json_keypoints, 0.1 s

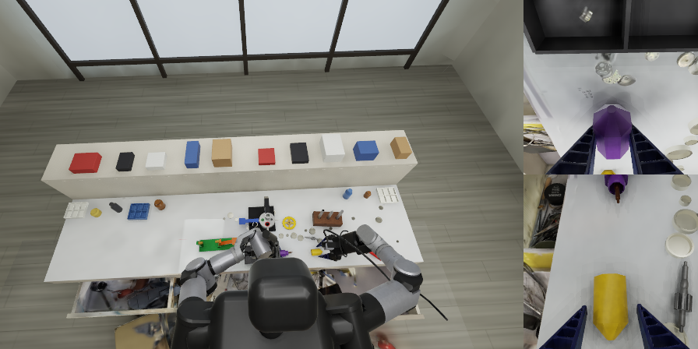R 291 -280 28, -3 69 -72, 100 5 0, 48. L 293 -83 17, 1 -34 -94, 100 3 0, 31. Camera 31 19 1317, 49 -2 -87, -5 -100 0
{"right": {"points": [295.1, -363.3, 114.0, 257.5, -281.7, 27.5, 325.2, -278.4, 27.7]}, "left": {"points": [290.8, -42.8, 130.4, 318.0, -82.4, 17.5, 267.2, -84.0, 17.3]}}

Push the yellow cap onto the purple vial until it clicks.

{"right": {"points": [294.5, -358.4, 109.0, 256.2, -276.8, 22.6, 325.1, -273.5, 22.7]}, "left": {"points": [290.8, -42.9, 130.5, 302.5, -82.9, 17.5, 282.6, -83.6, 17.4]}}
